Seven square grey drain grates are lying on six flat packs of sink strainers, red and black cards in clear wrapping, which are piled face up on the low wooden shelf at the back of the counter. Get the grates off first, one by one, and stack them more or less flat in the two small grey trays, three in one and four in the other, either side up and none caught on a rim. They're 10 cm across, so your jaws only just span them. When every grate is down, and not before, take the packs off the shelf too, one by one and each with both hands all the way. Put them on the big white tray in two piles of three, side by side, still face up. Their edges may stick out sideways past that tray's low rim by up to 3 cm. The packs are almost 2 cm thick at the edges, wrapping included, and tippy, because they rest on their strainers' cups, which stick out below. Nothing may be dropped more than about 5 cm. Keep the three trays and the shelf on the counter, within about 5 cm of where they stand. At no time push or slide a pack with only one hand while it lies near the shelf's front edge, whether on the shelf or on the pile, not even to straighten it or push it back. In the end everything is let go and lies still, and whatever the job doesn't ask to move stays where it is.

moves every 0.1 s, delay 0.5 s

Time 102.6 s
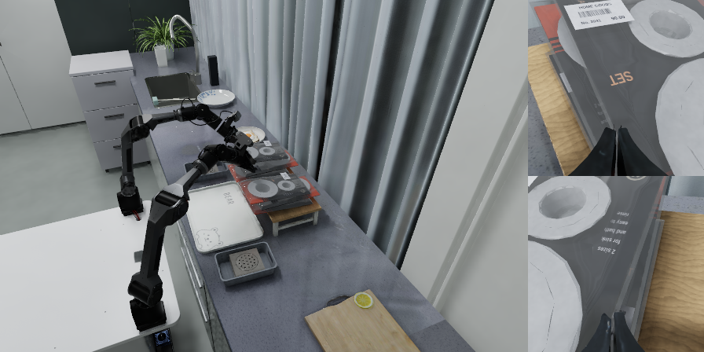C535 R491692549563555555560511420000 L480695581578560482495477403000

R470505491502497499500 L469508483
R472507492501498499500 L471509485499499501500
R470507492 L469509485499499502500
R469508491501498498500 L467511485500498502500
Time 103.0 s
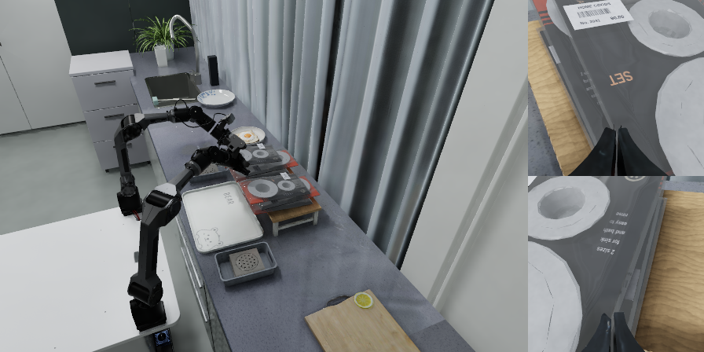C535 R483693545562556554560510421000 L472696577577561482495477403000

R473509493 L472512488499498502500
R472509493 L471513489500497503500
R470511491499498498500 L469513489500497503500
R474511493 L473513491500497503500
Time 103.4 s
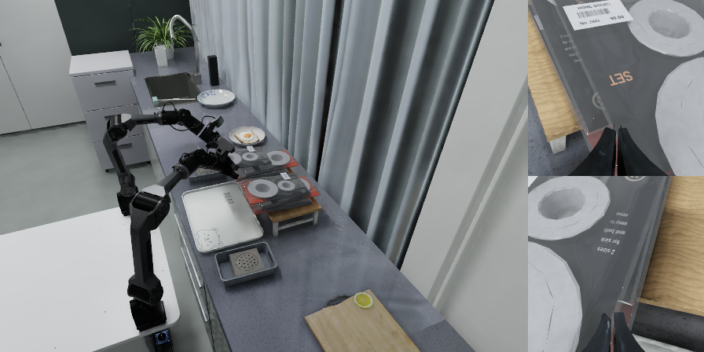C535 R473694540562556555561510422000 L462696572578560483496477403000

R474513492498498499500 L474516490500497503500
R472516490497499499500 L473519490500496504500
R476517492497499499500 L477519492500496504500
R476521492496499499500 L478521493500496505500
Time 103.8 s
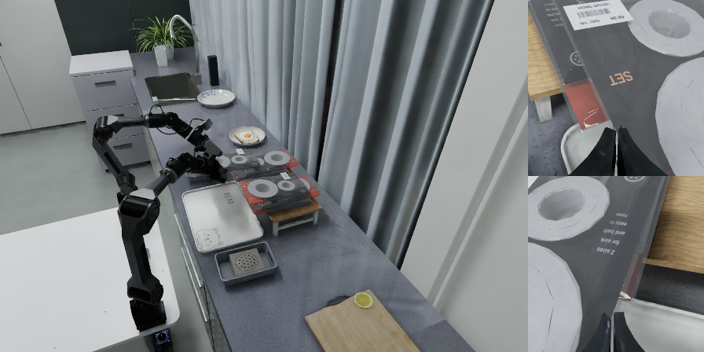C535 R462694534562555557562511422000 L450697566579560485498477403000

R475524491496499500500 L477524492500496505500
R480523493495500499500 L483523495500496505500
R485531495495500501500 L488530498499496506500
R489538496495500502500 L491537499499496507500
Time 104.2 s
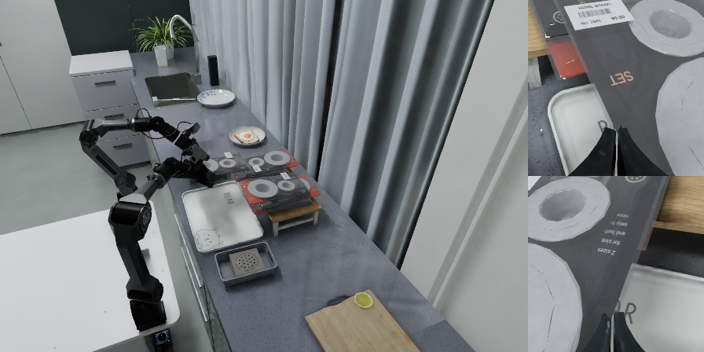C535 R451695529560555558563512423000 L438698561579560486500477403000

R495533499495500501500 L497532502500496506500
R501537502495500501500 L503535506500496506500
R506541503495500502500 L507539509500496506500
R508540503495500502500 L508538510501497505500
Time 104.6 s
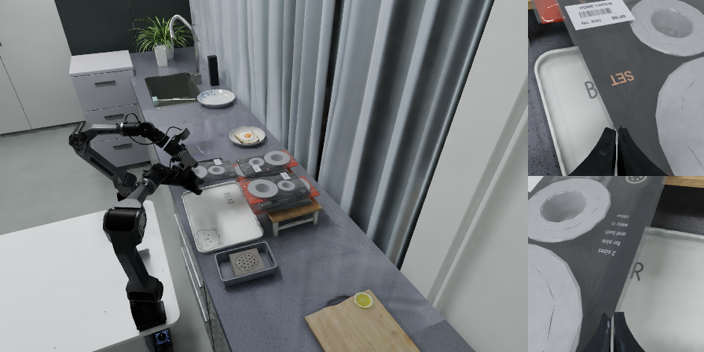C535 R441699524558557558563513424000 L428703555576563486502476403000

R515543505494501501500 L514540512501497506500
R522545508494501501500 L519542515501497506500
R530544510494501500500 L524541517501497505500
R534541511495501499500 L526538518501498505500
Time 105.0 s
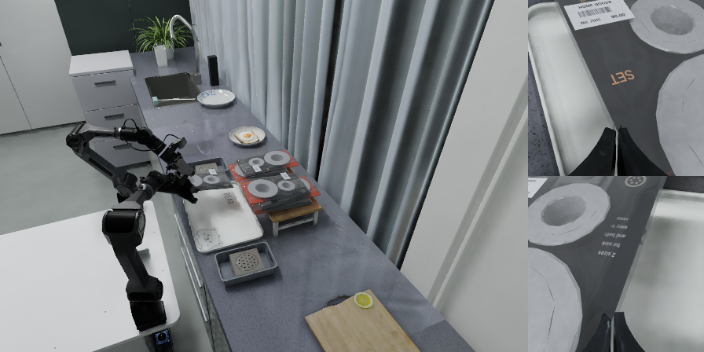C535 R436708521554562557563515424000 L423712552571568485505473404000

R530537509495501498500 L521535516501499505500
R524536506496501497500 L515534512500500507500
R518536502495502497500 L506535508499500509500
R515536500495502497500 L501536506498500510500
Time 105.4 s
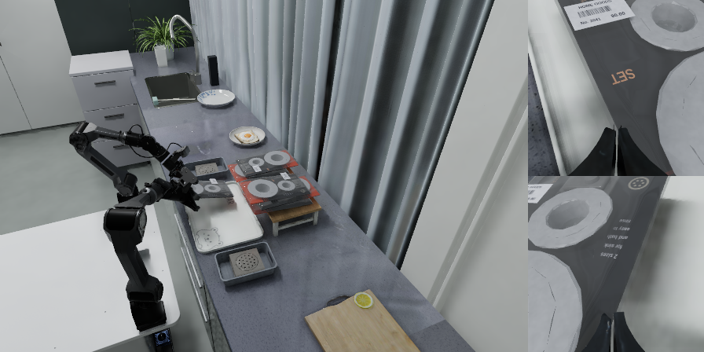C535 R438717522551565557562518424000 L424723552568572483506472404000

R515534497494503497500 L498535506498500510500
R517532494494504496500 L496535507499500510500
R524528487493506495500 L495530513500498509500
R530524481492509494500 L494525518501497508500
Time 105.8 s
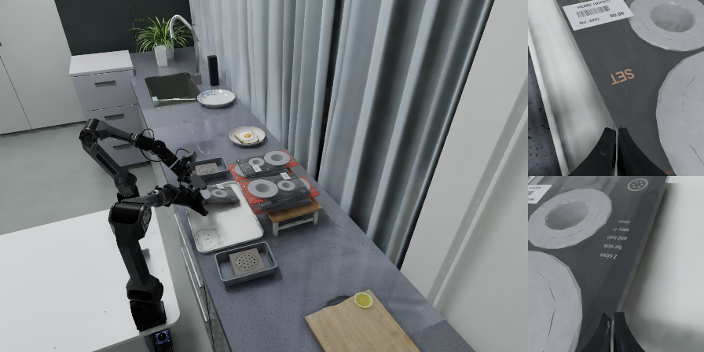C535 R443725524551565556562518424000 L429731555566573482506470405000

R534517476491510494500 L494518522502496507500
R537513471490512494500 L493514525502496506500
R537502471490512494500 L494503524503497504500
R535492472490512495500 L495491523504497501500
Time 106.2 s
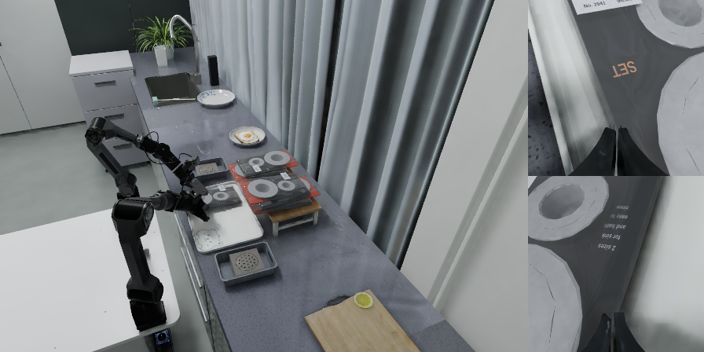C535 R444731524551565556562518424000 L430736555564574480508468405000

R535482474490511496500 L501478519506497499500
R537475475490511496500 L507471516507497498500
R544471469491510497500 L518464510508496497500
R548471464491509499500 L526460504509495497500
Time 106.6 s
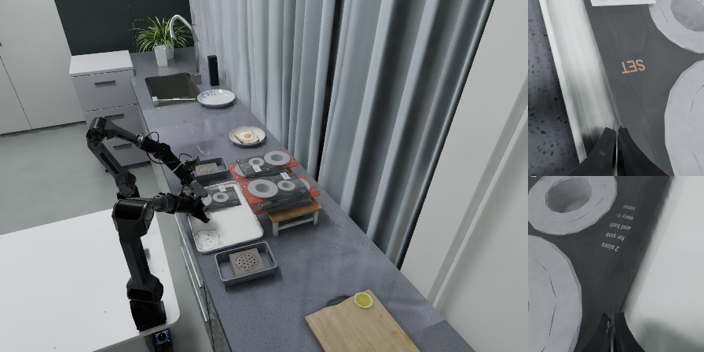C535 R443733524548566559565519426000 L429737558564575481510468406000

R551471461492508501500 L533456500510494497500
R551471461492507502500 L538454500510494496500
R550472461492505503500 L541455500511493496500
R549473462493504504500 L543456501512493496500
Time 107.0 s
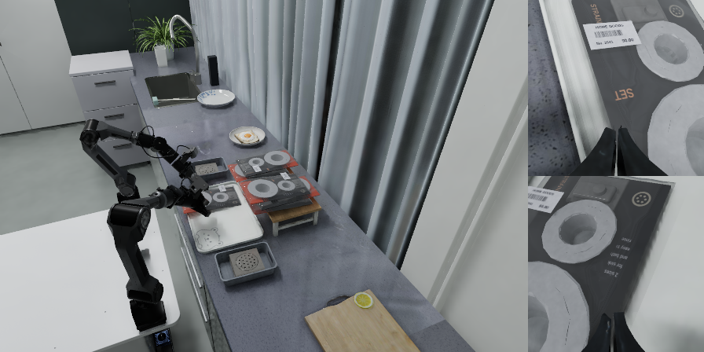C535 R445721522548565559565519426000 L431725558569571484508471405000

R548475462493503505500 L545458501512492496500
R548478462494503506500 L548458501512492495500
R547490464495503507500 L550470503511493495500
R546500466495503507500 L551480505510494496500
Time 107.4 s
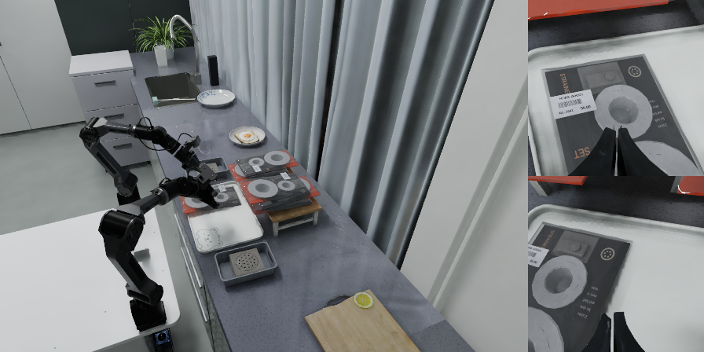C535 R457704514550563560564520425000 L440707552573567488506476403000

R542510471496503508500 L548488508509494496500
R544516472496502509500 L549492508508495496500
R546520472496502510500 L551492508508494495500
R544520473497502510500 L551491508508495495500
